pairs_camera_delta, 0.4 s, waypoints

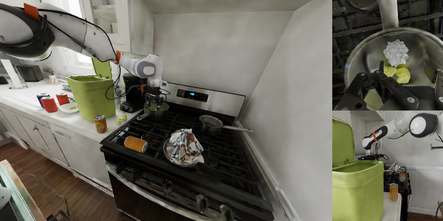R -95 -21 741, -10 87 48, -87 -31 39, 74. Camera 438, 10 -89 -44

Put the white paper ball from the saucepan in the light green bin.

position x=+1 y=+50 z=+20 rotation rx=-6.3 ry=+2.1 rz=+0.5 grip=-1
